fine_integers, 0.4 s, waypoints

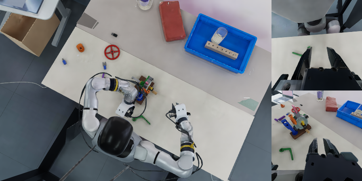R 275 -192 153, 63 53 -57, 64 -77 0, 15. L 132 28 84, -56 -6 -83, 11 98 -15, 41. Camera 49 -72 1468, 16 7 -98, 40 -91 0
27454,-19165,15265,-23815,-8584,-12507,1550,13212,2825,8391,-1993,-25461,1442,4051

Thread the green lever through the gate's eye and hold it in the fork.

27320,-19692,14946,-24008,-8397,-12362,1558,13690,-699,6493,-3665,-26703,-82,4052
